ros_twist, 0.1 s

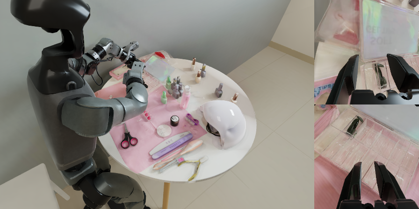R 328 148 24, 54 44 -71, 62 -79 -2, 19. L 404 245 42, 69 -32 -65, -6 -92 39, 45. Camera -37 -431 626, 42 52 -74, 78 -63 0

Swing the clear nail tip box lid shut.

right_twist: {linear: {x: 0.000, y: 0.000, z: 0.000}, angular: {x: 0.02, y: 0.02, z: 0.00}}
right_gripper: {position: 0.020}
left_twist: {linear: {x: 0.031, y: -0.012, z: -0.043}, angular: {x: 0.04, y: 0.04, z: -0.13}}
left_gripper: {position: 0.045}
